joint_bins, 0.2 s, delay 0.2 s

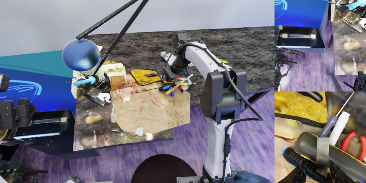R joints 5 131 114 -63 -8 -21, 482 -160 69, 15 15 -98, 46 -89 -7, 29. L joints 48 69 90 -83 23 39, 209 364 313, 57 6 -82, 5 -100 -4, 94. Camera -1 32 709, 54 -3 -84, -5 -100 0

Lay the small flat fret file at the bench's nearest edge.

128 129 130 127 128 127 77 128 128 128 128 128 128 255
